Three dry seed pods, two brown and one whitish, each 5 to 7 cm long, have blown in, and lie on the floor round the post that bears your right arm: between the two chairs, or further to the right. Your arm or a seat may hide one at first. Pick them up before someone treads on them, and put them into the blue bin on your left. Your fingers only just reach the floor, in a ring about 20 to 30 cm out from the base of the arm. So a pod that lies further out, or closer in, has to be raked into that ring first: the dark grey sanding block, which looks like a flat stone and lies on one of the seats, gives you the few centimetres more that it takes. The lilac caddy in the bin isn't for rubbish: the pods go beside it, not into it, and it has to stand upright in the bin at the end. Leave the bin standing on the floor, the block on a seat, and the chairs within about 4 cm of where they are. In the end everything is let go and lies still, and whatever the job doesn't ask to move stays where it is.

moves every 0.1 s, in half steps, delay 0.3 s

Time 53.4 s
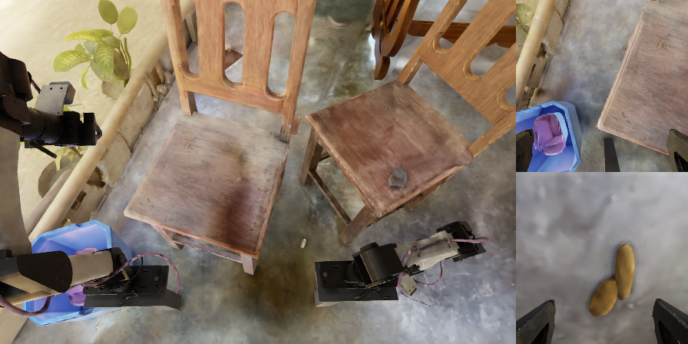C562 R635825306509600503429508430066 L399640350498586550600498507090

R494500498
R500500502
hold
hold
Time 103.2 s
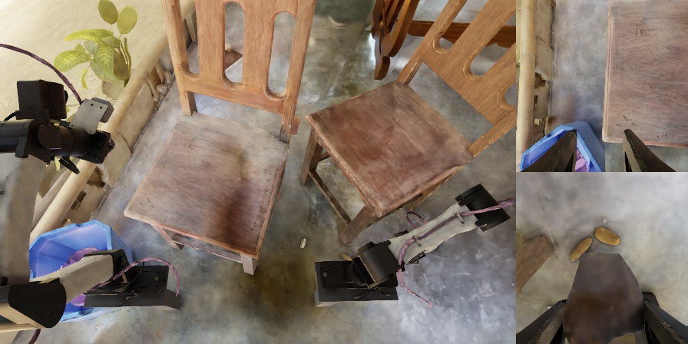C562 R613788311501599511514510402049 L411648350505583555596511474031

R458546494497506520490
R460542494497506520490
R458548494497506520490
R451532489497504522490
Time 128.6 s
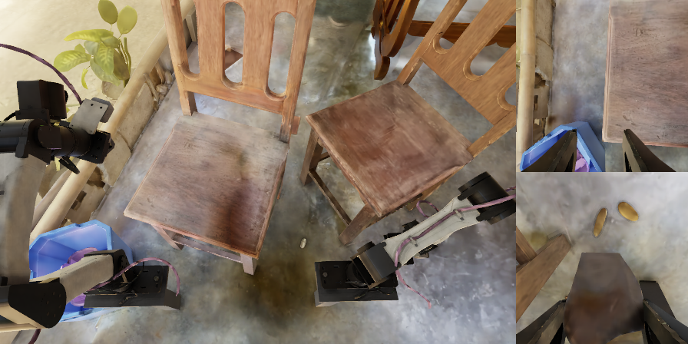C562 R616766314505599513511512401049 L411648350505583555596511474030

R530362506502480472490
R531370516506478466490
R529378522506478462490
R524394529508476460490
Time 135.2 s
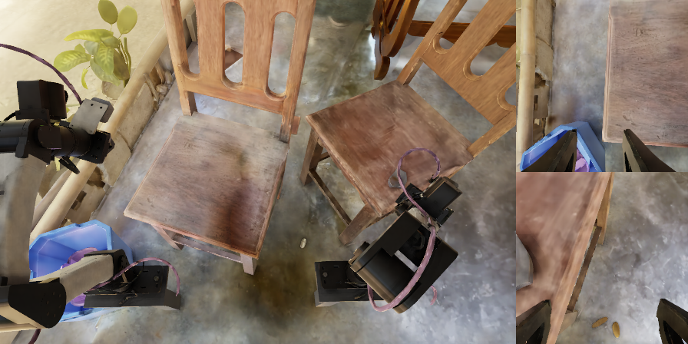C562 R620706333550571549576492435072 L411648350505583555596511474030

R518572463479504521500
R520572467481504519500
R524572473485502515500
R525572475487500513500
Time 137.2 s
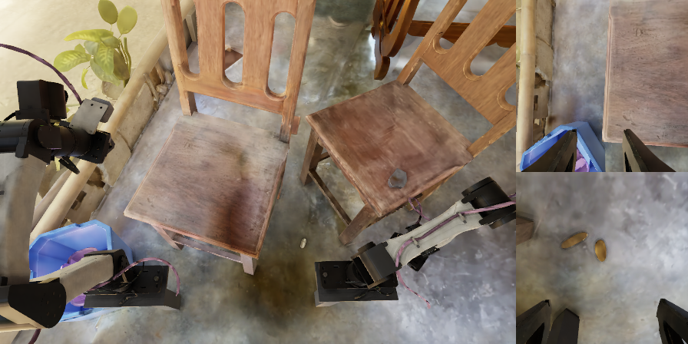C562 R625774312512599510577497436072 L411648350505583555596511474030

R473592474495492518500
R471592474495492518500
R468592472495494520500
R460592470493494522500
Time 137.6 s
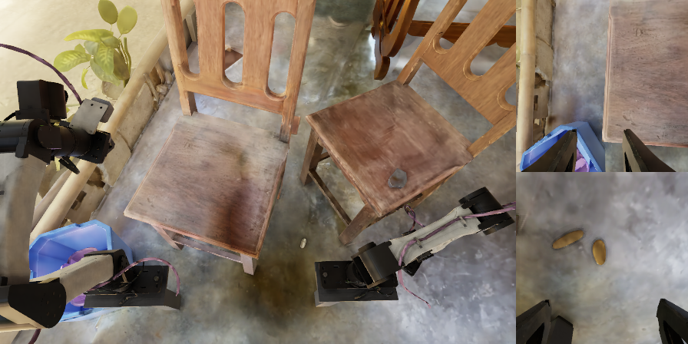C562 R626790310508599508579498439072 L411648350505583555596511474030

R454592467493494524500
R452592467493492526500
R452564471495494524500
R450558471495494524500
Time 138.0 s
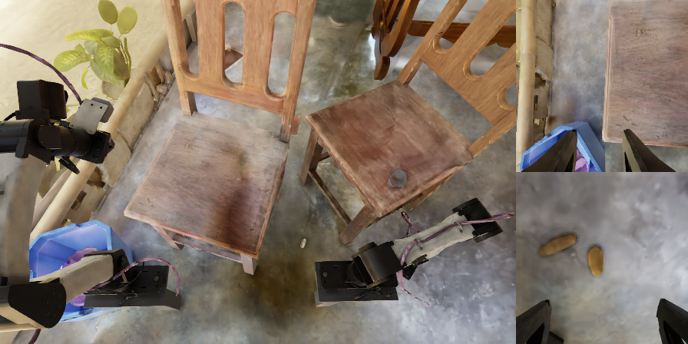C562 R627802308506600507580499440072 L411648350505583555596511474030

R451554473495496522500
R446562471495496522500
R445546473495498522500
R445536473497498522500
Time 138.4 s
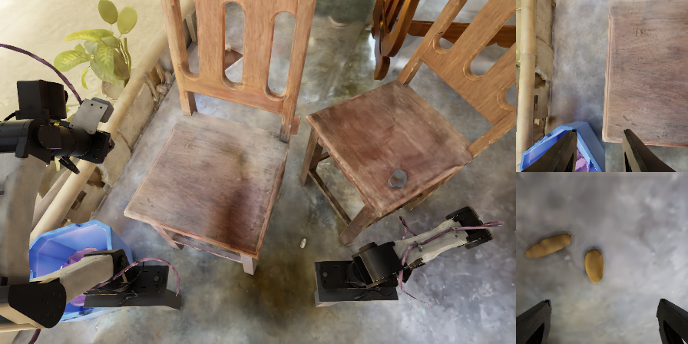C562 R628812307502600505582501443072 L411648350505583555596511474030

R449532475497498520500
R449536475497498520500
R449534477497498518500
R449530477497498520500
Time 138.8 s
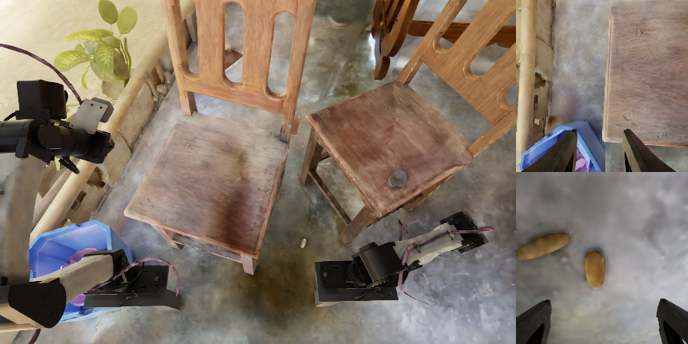C562 R627818306499600504583503444072 L411648350505583555596511474030

R449528477497498520500
R449528477497498518500
R447526477497498518500
R445520477497500518500
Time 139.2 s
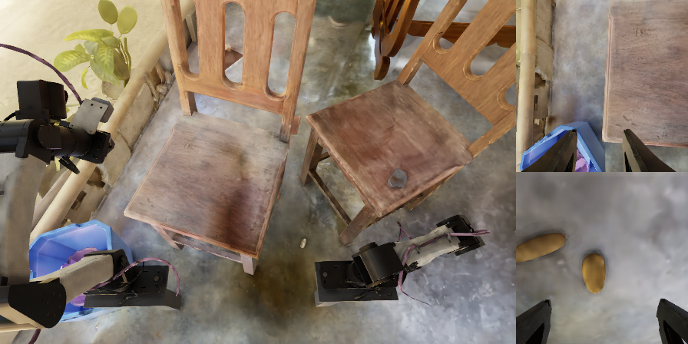C562 R627822305498600504583504444072 L411648350505583555596511474030

R447516479497500518500
R451512479497500516500
R455510481499500516500
R453510479499500516500
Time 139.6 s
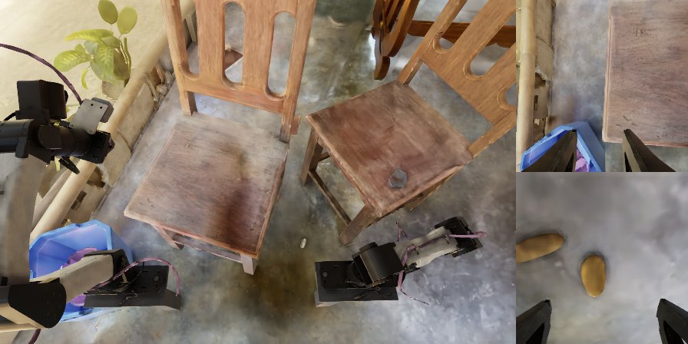C562 R626825305496600503583505445072 L411648350505583555596511474030

R453510479499500516500
R457510484499500514500
R468506492499500510500
R484502501
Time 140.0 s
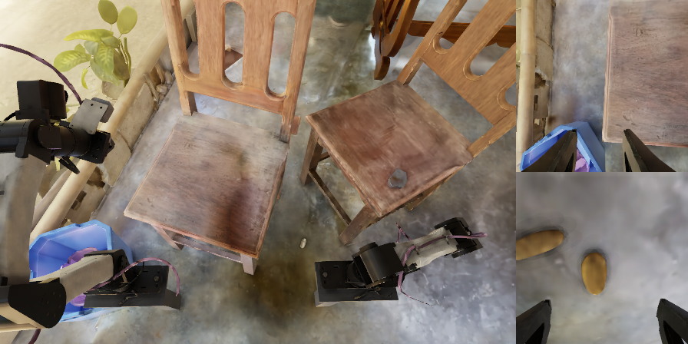C562 R625825303494600502583506445072 L411648350505583555596511474030

R498498504
R504498506
R506498504
R508498504
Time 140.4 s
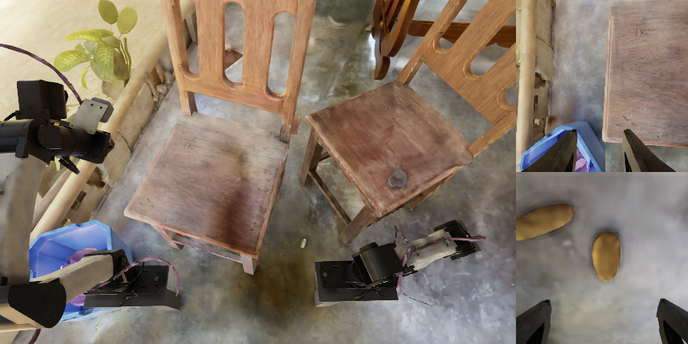C562 R620826302490599502583509445072 L411648350505583555596511474030

R506498502
R506498502
R506498502
R506498502
R506498502
R506498502
R506498500
R506498500
R506500500
R506498502
R504500500
R504500500
R506512502
R506526504
R500542504500500498500
R484554499500502500500
R460546492
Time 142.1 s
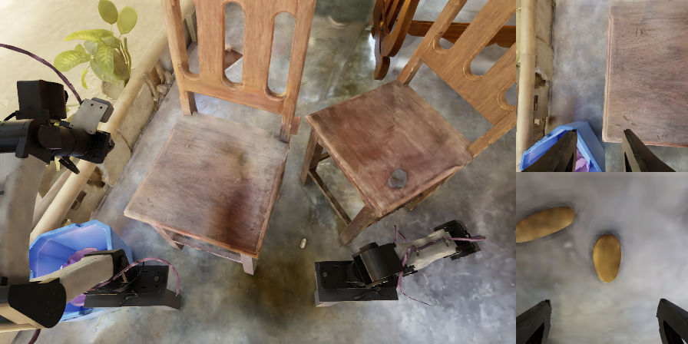C562 R622826303491600503583509445072 L411648350505583555596511474030

R457542490498500506500
R466538494
R476530497
R478528497
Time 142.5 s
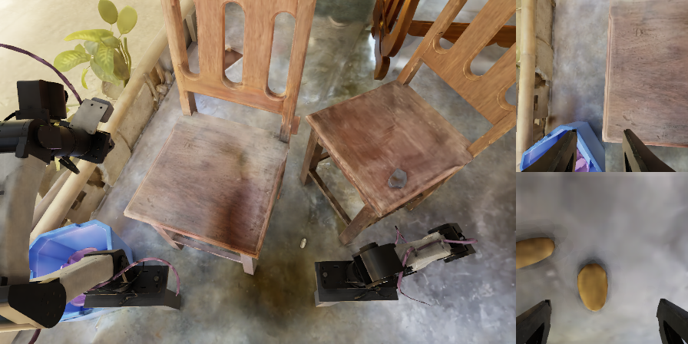C562 R625832304495600504583507444072 L411648350505583555596511474030

R472526494500500504500
R468530492
R462530492
R466530492
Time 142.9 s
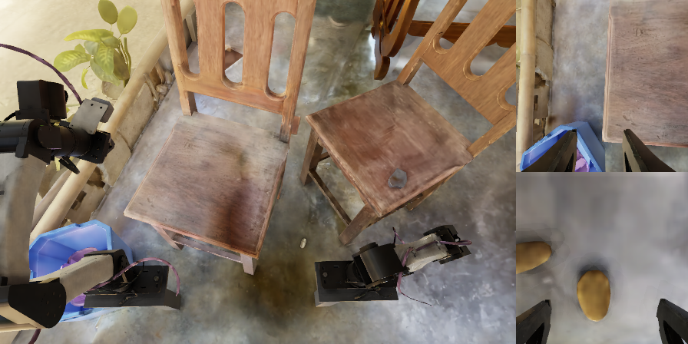C562 R625836304496600504583506444072 L411648350505583555596511474030

R470530494498500504500
R470524494
R468518492
R468514492498500506500
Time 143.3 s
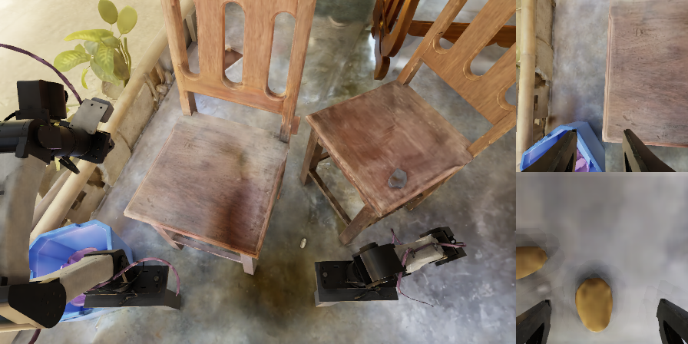C562 R625839304497600504583505444072 L411648350505583555596511474030

R470514492
R470514492
R470514492
R474512495
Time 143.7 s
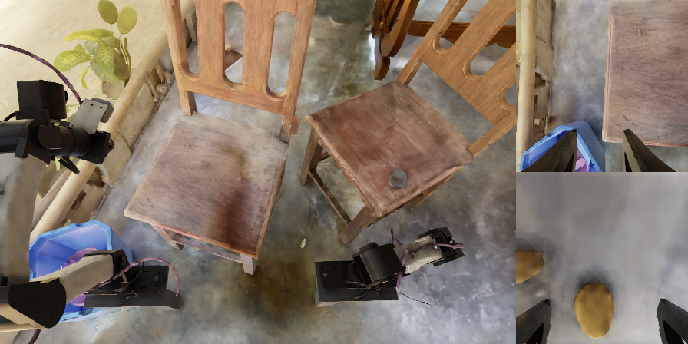C562 R625840304497600504583505444072 L411648350505583555596511474030

R482508497
R492504500
hold
hold
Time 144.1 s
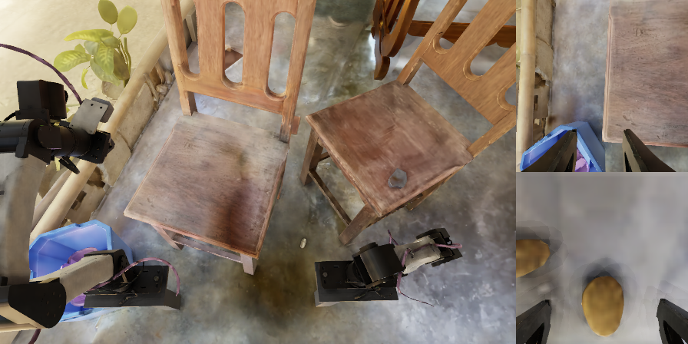C562 R622841303495600504583506444072 L411648350505583555596511474030

R498502498
hold
R498502498
R496502498
R496502498
R496502498
R496502498
R496502498
R496502498
R498502498
R496502498
hold
R498502498
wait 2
R498500498500500500495
R498500498500500500495
R500500498500500500492
R502500500500500500492
R502500500500500500492
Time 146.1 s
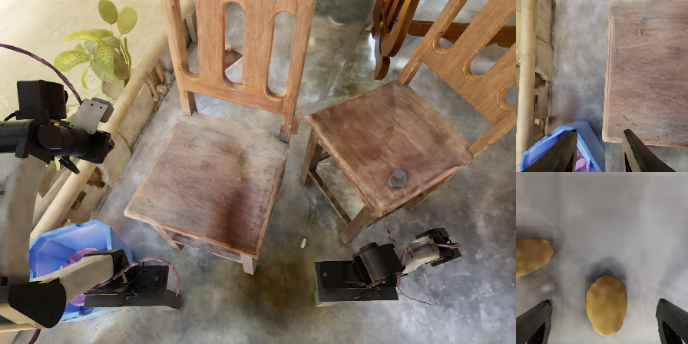C562 R621841303495600504583507444069 L411648350505583555596511474030

R498500500500500500492
R498500500500500500492
R500500500500500500492
R502500500500500500492
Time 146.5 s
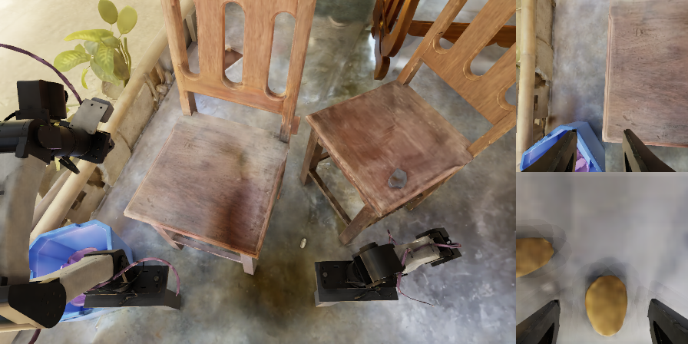C562 R621841303495600504583507444057 L411648350505583555596511474030

R500500500500500500492
R498500500500500500492
R500500500500500500492
R502500500500500500492
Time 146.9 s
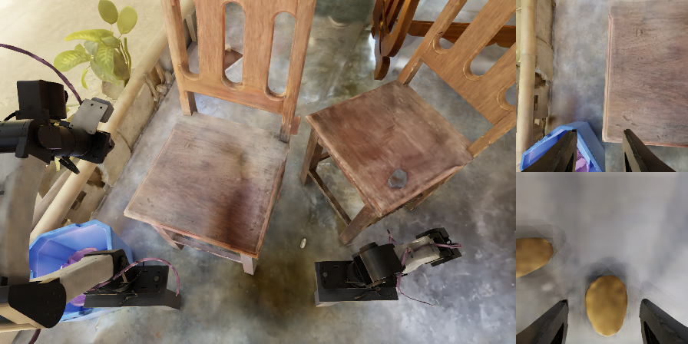C562 R621841303495600504583507444047 L411648350505583555596511474030

R502500500500500500492
R498500500500500500492
R498500500500500500492
R500500500500500500492
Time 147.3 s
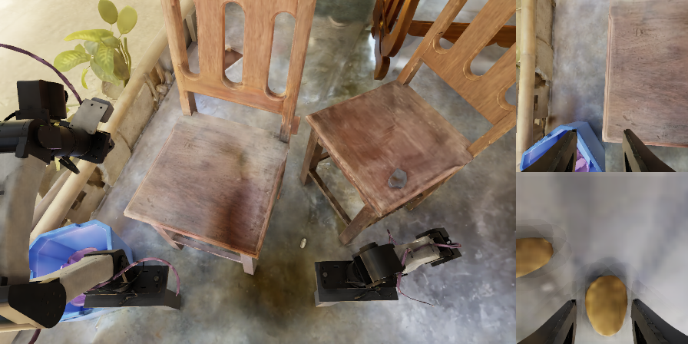C562 R621841303495600504583507444035 L411648350505583555596511474030

R502500500500500500492
R502500500500500500492
R498500500500500500492
R498500500500500500492
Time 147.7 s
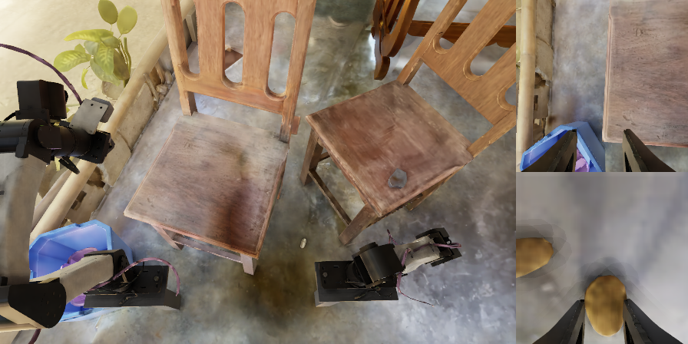C562 R621841303495600504583506444025 L411648350505583555596511474030

R498500500500500500495
R502500500500500500506
hold
hold
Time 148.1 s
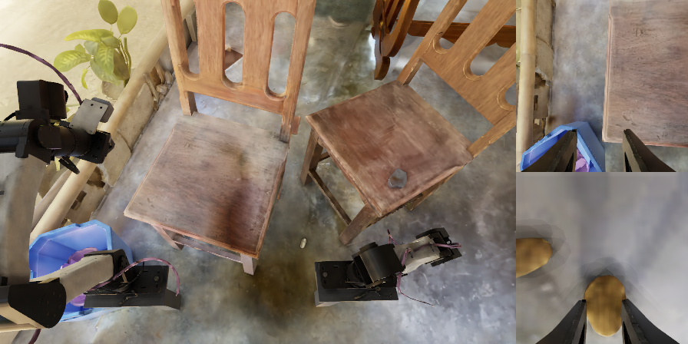C562 R621841303495600504583506444023 L411648350505583555596511474030

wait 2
R498500500500500500540
R498500500500500500540
R498500500500500500533
R500500500500500500511
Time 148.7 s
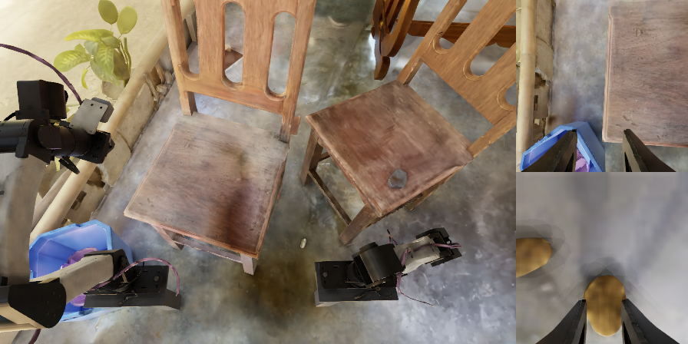C562 R621841303495600504583506444031 L411648350505583555596511474030

R500502500500500500506
hold
hold
hold
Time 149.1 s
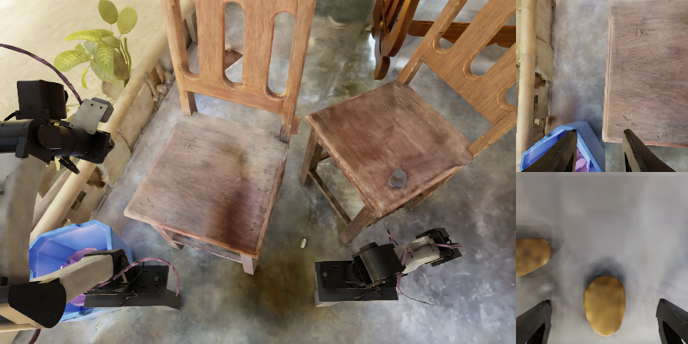C562 R621841303495600504583506444071 L411648350505583555596511474030

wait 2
R504496500
R508490502
R512480505
R520472507
R526456509500504498500
R545442519502508496500
R564442532503522490495
R576452542503536486495
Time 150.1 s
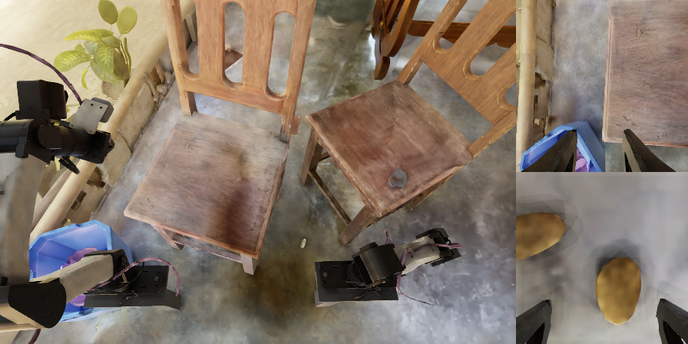C562 R616841301491600502582509444071 L411648350505583555596511474030

R566464546501546486493
R548470545501552488500
R538472540501556490500
R538472540501558490500
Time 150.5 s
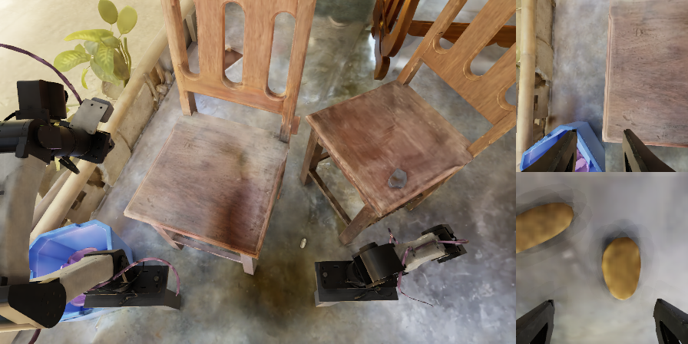C562 R617835303490599502577509436067 L411648350505583555596511474030

R548472545501560488500
R553470549501560486500
R555468551501560486500
R551468551501560488500
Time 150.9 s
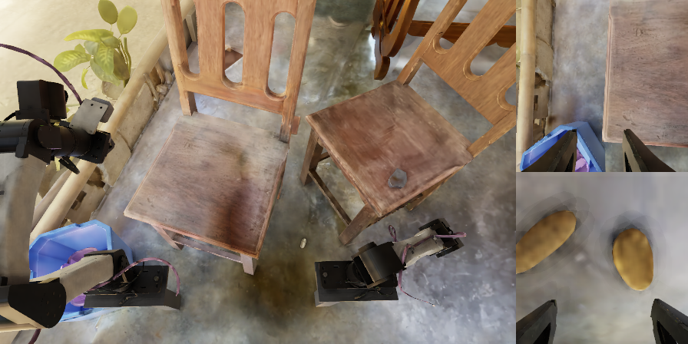C562 R614835306490599501559507420064 L411648350505583555596511474030

R547470549503560488500
R543470549503560488500
R537470548501560490500
R539470550503560488500
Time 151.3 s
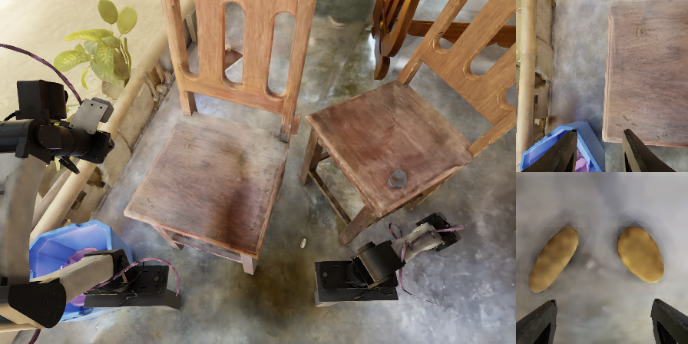C562 R615833310492600501536504407064 L411648350505583555596511474030

R545472547503544488500
R548472545505542488500
R547472547505542488500
R545472547505538488500
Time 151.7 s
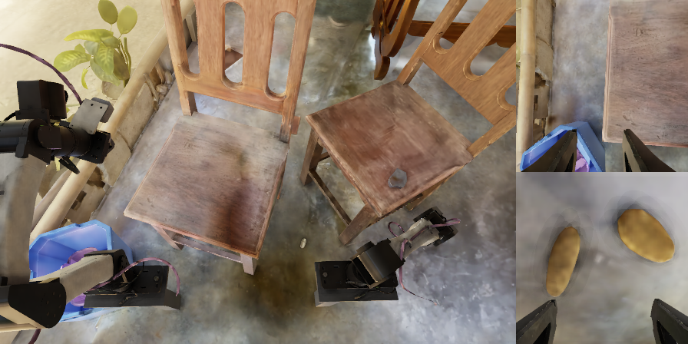C562 R613832312493600500511501401064 L411648350505583555596511474030

R545472549505540488500
R543472551505542488500
R543472549505540488500
R546474545505528488500
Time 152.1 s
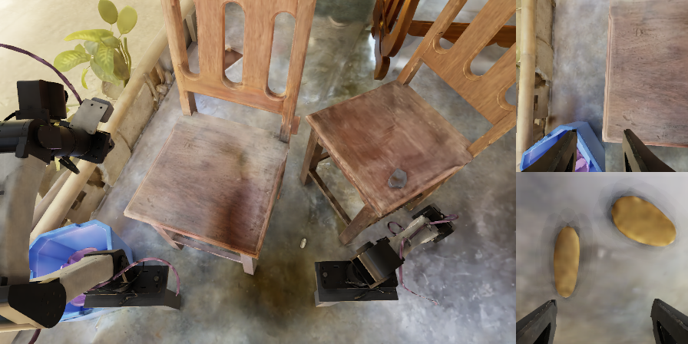C562 R613832314494600500493499400064 L411648350505583555596511474030

R550476541507518488500
R552476539507510490500
R552476537507506490500
R552476537507504490500
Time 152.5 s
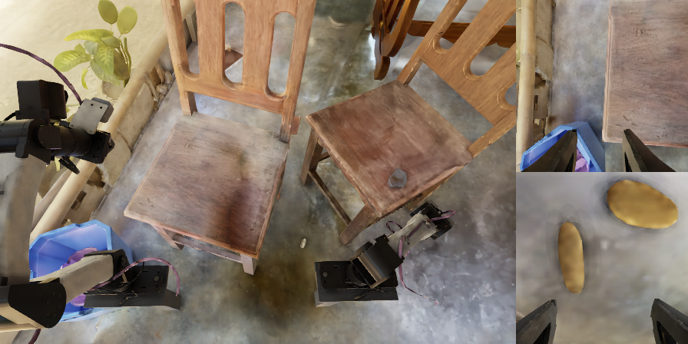C562 R612831316494600499478498403064 L411648350505583555596511474030

R552476537507504490500
R546480535507502490500
R529486524504500494500
R508496508
